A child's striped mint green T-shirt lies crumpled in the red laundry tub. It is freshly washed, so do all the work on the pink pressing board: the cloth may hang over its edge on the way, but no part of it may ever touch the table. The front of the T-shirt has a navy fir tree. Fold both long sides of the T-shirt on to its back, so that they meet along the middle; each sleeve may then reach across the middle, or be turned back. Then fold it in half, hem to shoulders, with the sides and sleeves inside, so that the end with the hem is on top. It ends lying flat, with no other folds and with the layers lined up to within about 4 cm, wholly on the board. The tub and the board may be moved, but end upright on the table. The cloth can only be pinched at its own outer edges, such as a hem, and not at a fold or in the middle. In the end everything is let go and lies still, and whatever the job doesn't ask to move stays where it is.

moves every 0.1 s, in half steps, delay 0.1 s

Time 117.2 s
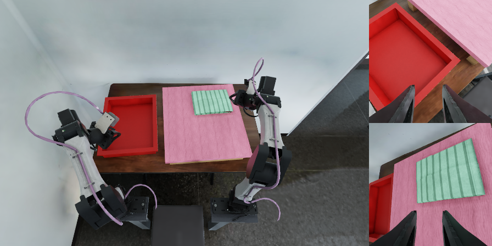C558 R557684399459567561587549505026 L433686354544571555579498439030

R480504408486496442500
R486506416487498449500
R495508427488500456500
R503512443488502469500
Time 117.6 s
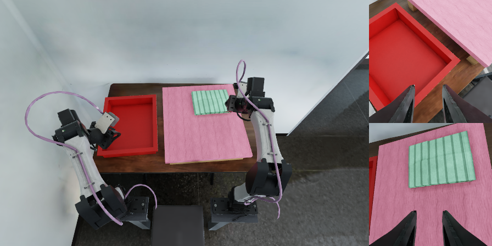C558 R552682390475577559596526507026 L433686354544571555579498439030

R504510448489500473500
R502508452490500475500
R495504453492498478500
R495498453494498479500
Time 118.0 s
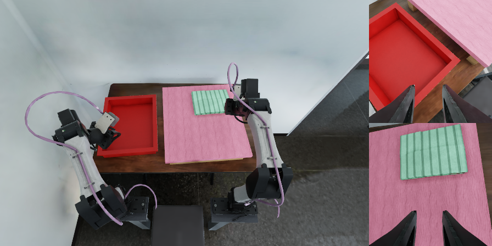C558 R551683386483580557599516506026 L433686354544571555579498439030

R498498456495498481500
R499500457495498481500
R499500457495498481500
R501502460495498484500
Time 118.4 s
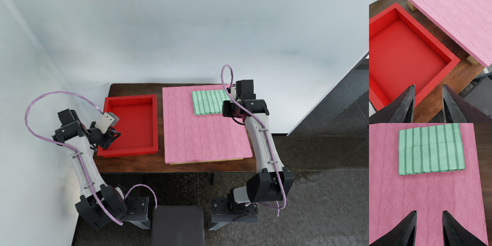C558 R550682383489581557599509507026 L433686354544571555579498439030

R504502466494500489500
R505504471494500492500
R504504473495500494500
R503504475495498494500
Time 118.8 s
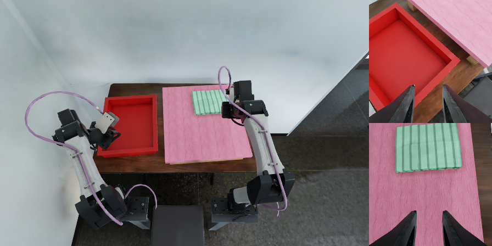C558 R550682382492582557600505507026 L433686354544571555579498439030

R501502476496498495500
R500504477
R500504484
R499504493
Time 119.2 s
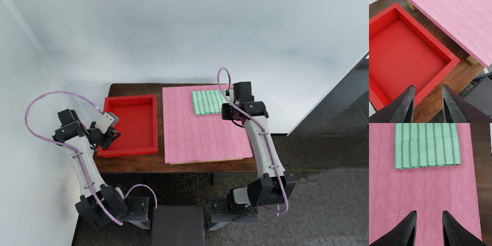C558 R550682379493583556600504507026 L433686354544571555579498439030

hold
hold
hold
hold
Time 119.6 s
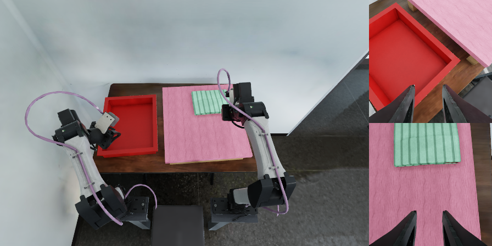C558 R550682379493583555600503507026 L433686354544571555579498439030

hold
hold
hold
hold
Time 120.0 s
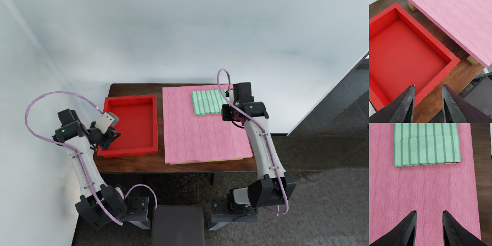C558 R550682379493583555600503507026 L433686354544571555579498439030

hold
hold
hold
hold
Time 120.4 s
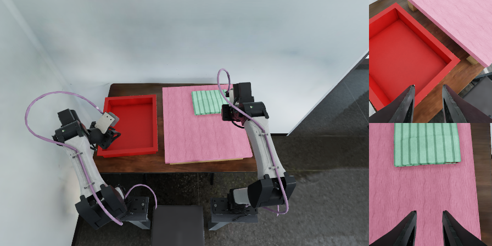C558 R550682379493583555600503507026 L433686354544571555579498439030

hold
hold
hold
hold
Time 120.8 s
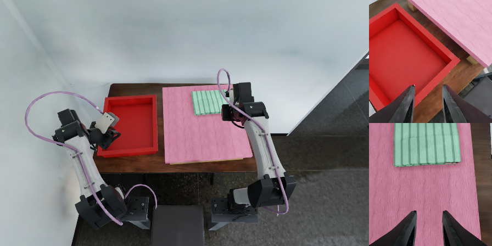C558 R550682379493583555600503507026 L433686354544571555579498439030

done
